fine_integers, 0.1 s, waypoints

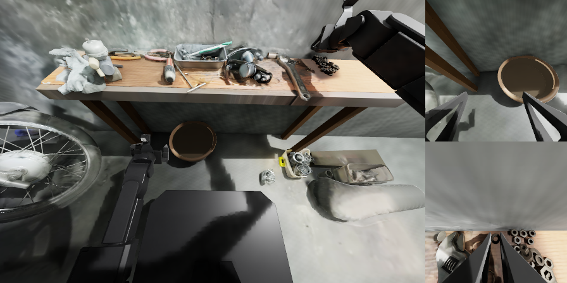R 781 -389 58, 82 0 -58, -1 -100 0, 15. L 477 280 -233, 86 11 -51, 2 -98 -17, 99. Base. Camera 218 21 267, 50 -2 -87, 0 -100 3
78053,-38886,5822,27877,-95,14475,1535,47665,28044,-23343,-25929,1056,-14644,9886,0,0,0

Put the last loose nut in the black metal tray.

78045,-38917,6074,27877,-95,14475,0,47693,28012,-23334,-25912,1034,-14687,9883,0,0,0
